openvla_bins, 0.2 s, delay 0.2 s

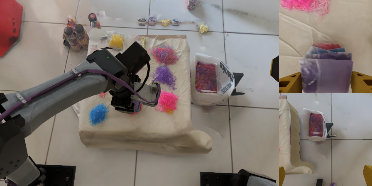R 360 -55 460, 4 -16 99, 100 6 -3, 93. L -23 21 677, 23 35 91, -20 93 -31, 52. Camera 716, -1 -31 -95

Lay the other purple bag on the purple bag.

128 128 128 128 128 128 255 128 128 128 128 128 128 141
